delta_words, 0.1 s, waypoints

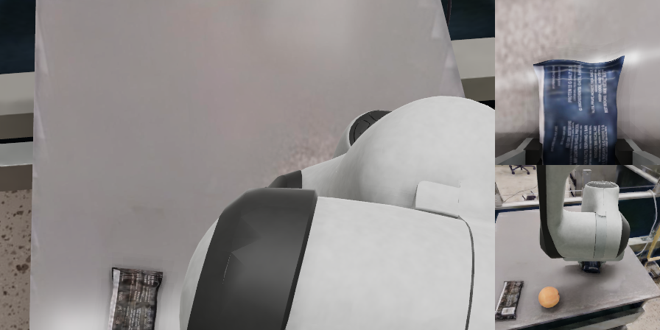R 129 893 300, 0 100 0, 99 0 -10, 49. Camera 908, 0 91 41, 100 0 0

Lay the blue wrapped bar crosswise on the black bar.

R up 16 near 1 tipaway 0 close 3
